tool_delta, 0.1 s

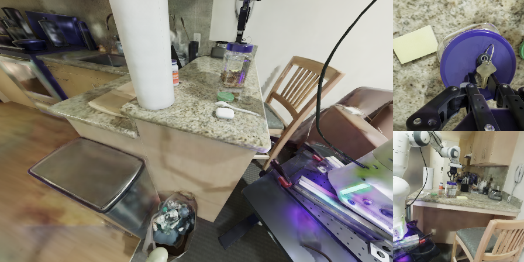R 187 47 659, 1 100 -3, -34 -3 -94, 23. Camera 239, 4 67 75, 100 -6 0

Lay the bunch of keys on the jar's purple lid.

R499497501501498499477
